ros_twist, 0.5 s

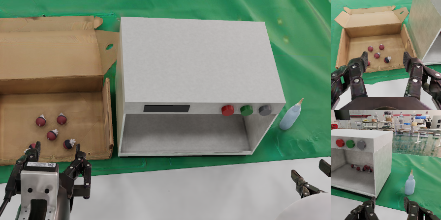R 347 -229 116, 85 28 -44, 32 -95 0, 60. L 370 240 165, 87 -6 -50, -7 -100 0, 59. Camera -3 193 886, 53 -17 -83, -8 -99 14

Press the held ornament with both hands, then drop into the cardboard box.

finished: true
